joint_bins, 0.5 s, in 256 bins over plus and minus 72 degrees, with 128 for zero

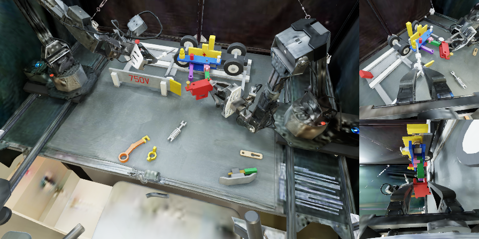R joints 27 27 62 -113 92 -91, 45 -124 99, 64 77 2, 3 1 -100, 38. L joints -17 -11 41 68 51 -104, 50 96 182, 58 -58 -57, -71 -71 0, 10. Camera -563 -161 708, 57 15 -81, 25 -97 -1

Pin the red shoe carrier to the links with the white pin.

128 129 128 128 128 128 107 128 128 128 128 128 128 0
